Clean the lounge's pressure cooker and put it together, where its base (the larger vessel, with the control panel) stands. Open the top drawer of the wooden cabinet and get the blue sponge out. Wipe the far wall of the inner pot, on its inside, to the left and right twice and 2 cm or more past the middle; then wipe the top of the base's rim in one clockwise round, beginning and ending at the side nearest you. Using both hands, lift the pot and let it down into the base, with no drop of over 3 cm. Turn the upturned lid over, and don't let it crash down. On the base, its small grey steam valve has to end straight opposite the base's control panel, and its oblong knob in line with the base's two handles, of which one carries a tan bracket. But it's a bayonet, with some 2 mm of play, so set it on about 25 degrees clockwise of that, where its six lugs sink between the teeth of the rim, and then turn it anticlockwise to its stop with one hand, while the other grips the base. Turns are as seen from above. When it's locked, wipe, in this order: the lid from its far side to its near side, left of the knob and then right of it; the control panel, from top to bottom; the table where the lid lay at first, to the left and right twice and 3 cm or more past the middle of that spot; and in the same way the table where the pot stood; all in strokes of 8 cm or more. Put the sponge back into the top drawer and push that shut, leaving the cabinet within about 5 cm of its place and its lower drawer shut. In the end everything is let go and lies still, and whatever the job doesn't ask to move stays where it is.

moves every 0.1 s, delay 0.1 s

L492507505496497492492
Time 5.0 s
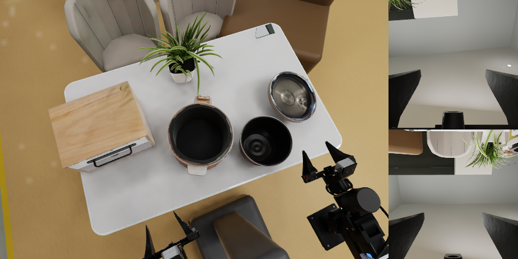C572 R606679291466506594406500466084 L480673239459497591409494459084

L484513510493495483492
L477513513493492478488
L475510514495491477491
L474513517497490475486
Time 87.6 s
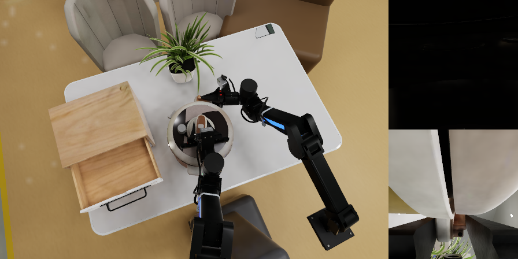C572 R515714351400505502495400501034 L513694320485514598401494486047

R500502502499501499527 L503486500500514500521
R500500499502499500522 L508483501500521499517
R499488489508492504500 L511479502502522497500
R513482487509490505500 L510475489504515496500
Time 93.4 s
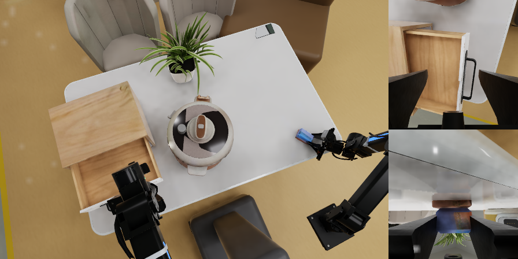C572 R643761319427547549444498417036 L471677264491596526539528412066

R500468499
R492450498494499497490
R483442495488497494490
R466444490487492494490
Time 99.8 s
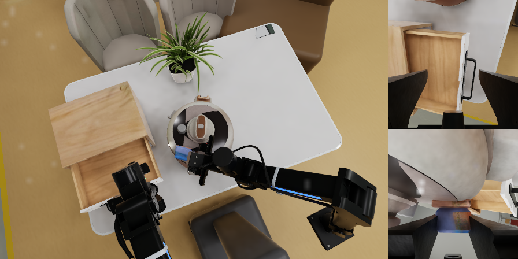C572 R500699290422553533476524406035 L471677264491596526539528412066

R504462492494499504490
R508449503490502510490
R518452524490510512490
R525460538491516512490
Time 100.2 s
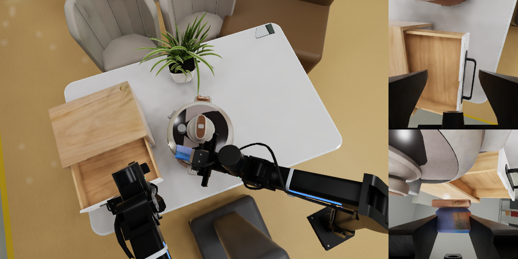C572 R502684290419549532472516405035 L471677264491596526539528412066

R531473549492520510490
R533482553491521508490
R533494556490521506490
R532500557489520506490
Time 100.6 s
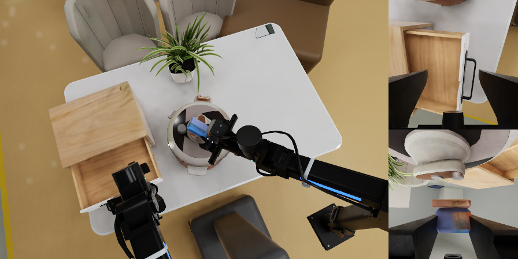C572 R514674309424543549447503415035 L471677264491596526539528412066

R530510556488520506490
R527522554487519504490
R520537544485517502490
R515546536484516501490
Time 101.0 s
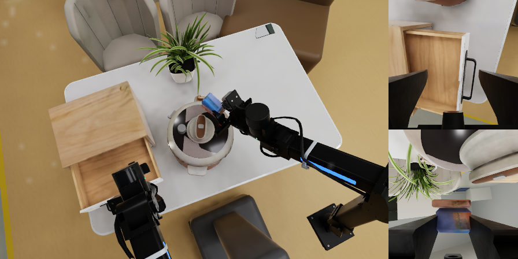C572 R526679330436546561427488433035 L471677264491596526539528412066

R506544517487510499490
R501536503491506499490
R496526497496502500490
R495523495
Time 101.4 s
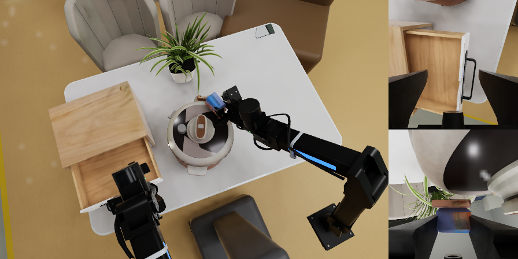C572 R528694336445556562418479446035 L471677264491596526539528412066

R503515486502499502490
R509506478505499503490
R512502469507499504490
R512502465508499504490
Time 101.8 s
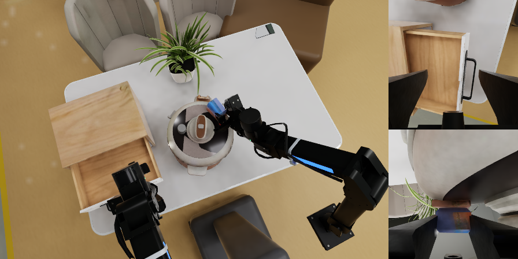C572 R530698331444551566418479446035 L471677264491596526539528412066

R512504463508498503490
R512505462508498502490
R511507462508497501490
R511508462508498501490
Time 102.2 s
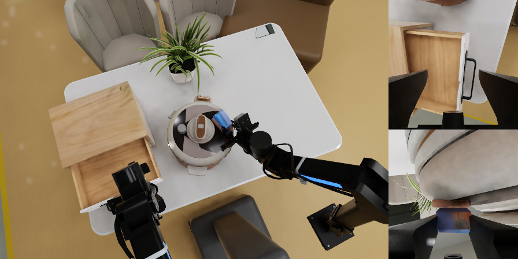C572 R535698318442539572419482445035 L471677264491596526539528412066

R510508465507498500490
R509508466506498500490
R506507479503498499490
R503505491
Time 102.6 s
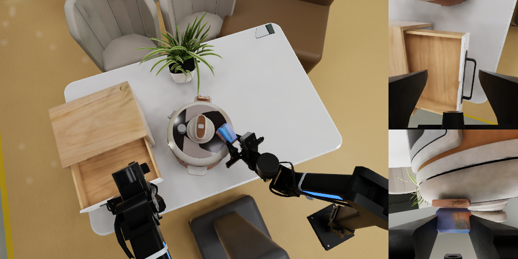C572 R539699306441531575419485443035 L471677264491596526539528412066

R504496494
R507487492
R508482490
R509483490
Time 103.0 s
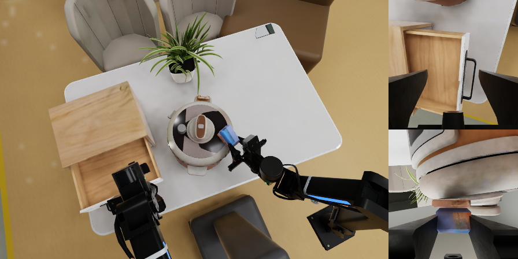C572 R540695303441530575420486442035 L471677264491596526539528412066

R506492493
R503500497
R502504498
R501502498
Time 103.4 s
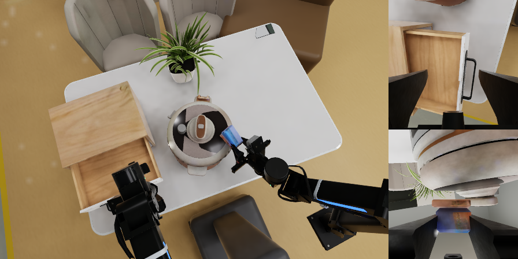C572 R541691302441531574420486442035 L471677264491596526539528412066

R501502498
R501502498
hold
hold
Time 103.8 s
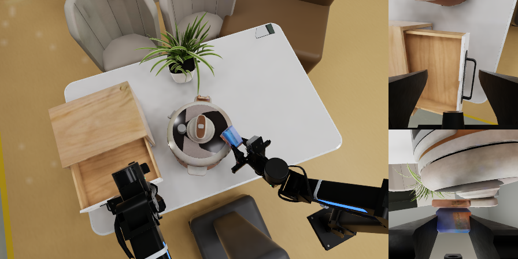C572 R542692301441531574420486442035 L471677264491596526539528412066

hold
R510499503492507507490
R519498508485515515490
R526502512478522522490
R528508512474524524490
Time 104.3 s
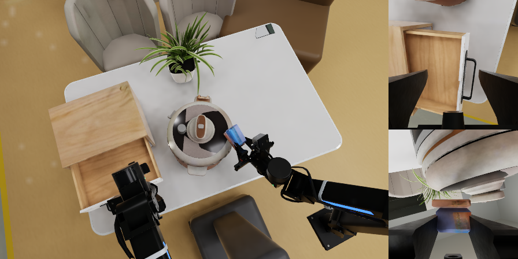C572 R546691303445533577417471453035 L471677264491596526539528412066

R526513511471524524490
R524516510470524524490
R519519509470524524490
R515521508470524524490
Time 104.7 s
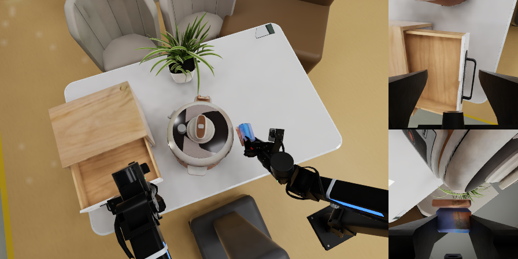C572 R555696306457546578423437495035 L471677264491596526539528412066

R510524506468522523490
R508527505467522521490
R505530503466521520490
R503531501466521519490
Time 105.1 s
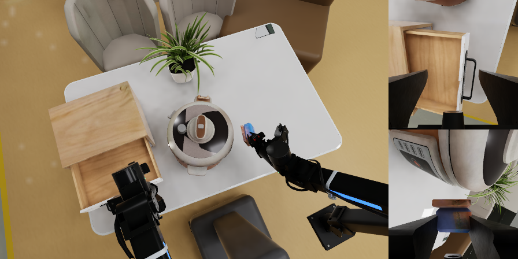C572 R559704308463563568449425542035 L471677264491596526539528412066

R501531500465522517490
R499529500464522516490
R496525499464522516490
R494522497465523516490
